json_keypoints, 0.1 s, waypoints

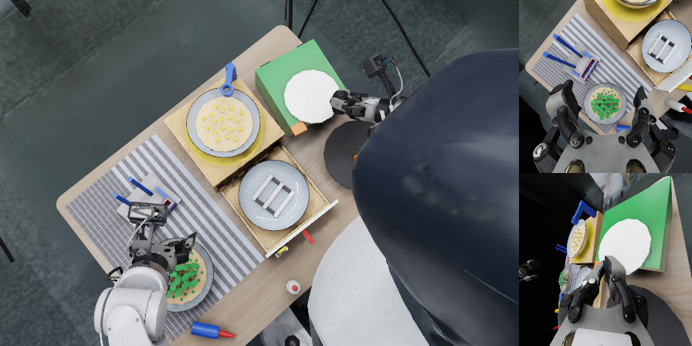R 348 -242 152, 82 42 -40, 5 -74 -67, 0. L 347 242 200, 41 -41 -82, -71 -71 0, 97. Camera 176 135 1134, 15 -13 -98, -65 -76 0
{"right": {"points": [250.2, -292.2, 199.9, 347.7, -234.8, 158.6, 348.7, -249.7, 145.3]}, "left": {"points": [298.2, 291.1, 298.6, 305.7, 200.8, 200.6, 388.3, 283.7, 200.4]}}

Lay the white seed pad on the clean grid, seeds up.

{"right": {"points": [230.5, -281.5, 188.6, 333.8, -229.8, 154.6, 333.3, -242.8, 139.4]}, "left": {"points": [299.6, 291.6, 298.8, 305.5, 200.5, 201.0, 389.8, 283.2, 200.4]}}
